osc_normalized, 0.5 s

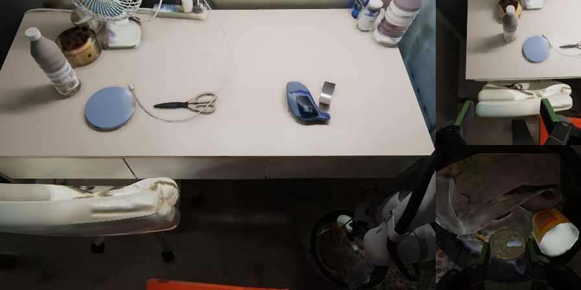R 299 -486 316, -11 3 -99, 93 36 -10, 53. L 353 452 1144, 50 2 -86, 1 -100 -1, 90. Camera 92 2 1445, 46 2 -89, 1 -100 -1

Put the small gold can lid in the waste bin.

[0.002, -0.001, -0.044, 0.003, 0.000, 0.008, -0.49, 0.000, 0.000, 0.000, 0.000, 0.000, 0.000, -0.98]
